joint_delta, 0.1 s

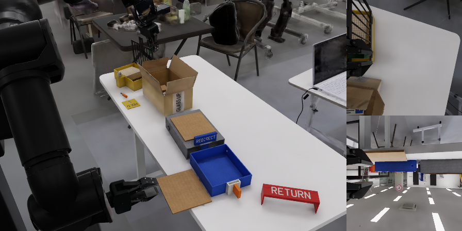R joints -9 -49 89 -109 -2 60 -85, 259 -234 53, 100 -5 1, -1 0 100, 31. L joints -86 50 -91 -45 116 65 25, 550 477 177, 23 6 -97, 27 -96 0, 14. Camera 39 -869 761, 34 75 -56, 91 -42 0

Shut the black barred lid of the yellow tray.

R500500500500500500500499 L499496498508497503496489
